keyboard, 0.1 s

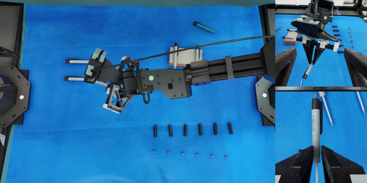R -73 695 186, -45 87 19, 34 -3 94, 9. L -266 479 163, 100 6 -2, -2 -4 -100, 63. Camera 769, 1 97 24, 100 -1 0

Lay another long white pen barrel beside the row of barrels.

R> a21 f8 s6 q4 x9
